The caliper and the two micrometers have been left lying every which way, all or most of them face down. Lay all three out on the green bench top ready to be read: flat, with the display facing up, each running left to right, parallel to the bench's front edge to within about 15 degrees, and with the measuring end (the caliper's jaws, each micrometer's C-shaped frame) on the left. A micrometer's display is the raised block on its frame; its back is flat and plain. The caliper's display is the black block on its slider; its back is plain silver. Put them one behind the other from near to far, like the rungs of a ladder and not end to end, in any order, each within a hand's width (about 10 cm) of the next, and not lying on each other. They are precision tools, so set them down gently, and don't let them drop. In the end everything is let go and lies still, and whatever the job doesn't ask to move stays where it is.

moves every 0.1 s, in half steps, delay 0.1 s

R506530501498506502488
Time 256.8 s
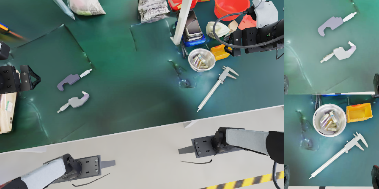C567 R580603333493588548599499517098 L407603304494589546599500514098

R512558502496512501488
R520594504489534506481
R528610502486554507487
R535624501484570509481
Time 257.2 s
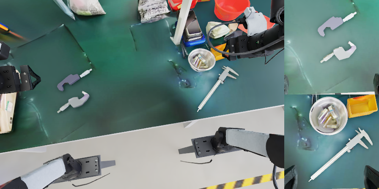C567 R581615335495590544599501510077 L407603304494589546599500514098

R537630499482578509487
R539630500482584507481
R538632502482588507487
R535624501483584505494
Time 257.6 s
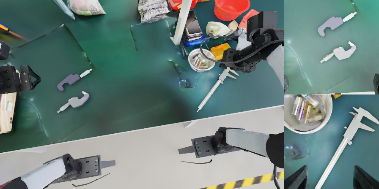C567 R586637335506594534597503475052 L407603304494589546599500514098

R529610500483580503500
R522586500492562500500
R516574501496546499500
R508544500498528498500
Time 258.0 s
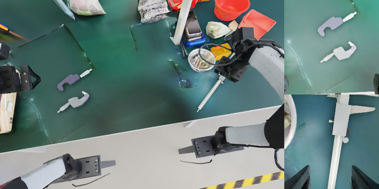C567 R590656336514597522582501443049 L407603304494589546599500514098

R506522499498516498500
R504506503500508498500
R501502504
R501502504
